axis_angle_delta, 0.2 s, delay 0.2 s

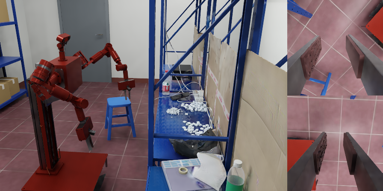R 375 -480 -29, 21 1 -98, 2 -100 -1, 23. L 456 466 -63, 9 -10 -99, -76 -66 0, 33. Base. Camera 824 -1807 804, -9 94 -34, 100 9 0

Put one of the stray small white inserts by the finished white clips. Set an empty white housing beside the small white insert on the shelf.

right position: 0.9 11.5 3.3; rotation: -0.04 0.67 0.74 6.4; gripper: 1.8
left position: 1.6 -9.9 3.9; rotation: 0.06 0.01 -1.00 40.6; gripper: 3.0
